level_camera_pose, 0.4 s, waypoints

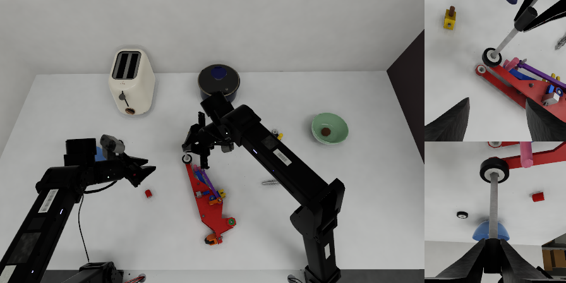R -86 656 302, -70 72 -4, 6 1 -100, 14. L -192 653 246, 72 59 36, 66 -44 -61, 45. Camera 805, -1 90 44, 100 1 0
R478664326430572496506501400014 L452663311572559536566456439045

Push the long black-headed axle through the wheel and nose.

R478669326431573496507501400000 L452663311572559536566456439046
